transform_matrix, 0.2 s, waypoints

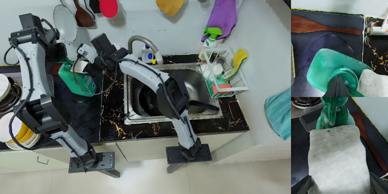R 381 214 410, 30 76 -58, 93 -36 0, 61. L 412 317 455, 51 0 -86, 10 -99 5, 0. Camera -139 -17 1021, 49 -3 -87, -8 -100 -1
right matrix: 0.209 0.932 0.296 0.381 0.542 -0.362 0.758 0.214 0.814 0.002 -0.581 0.410; gripper: 0.061
left matrix: 0.853 0.097 0.513 0.412 0.110 -0.994 0.005 0.317 0.510 0.052 -0.858 0.455; gripper: 0.000

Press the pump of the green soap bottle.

right gripper: 0.021
left matrix: 0.872 0.099 0.480 0.407 0.113 -0.994 0.000 0.314 0.477 0.054 -0.877 0.443
